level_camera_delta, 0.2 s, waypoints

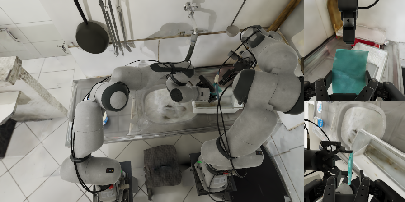R 409 873 578, -60 73 -33, 64 68 35, 45. L 358 930 552, 73 56 39, 47 -1 -88, 74. Camera 1135, -2 88 47, 100 2 0

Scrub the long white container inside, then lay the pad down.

R484518492501500500499 L499500501500500500460
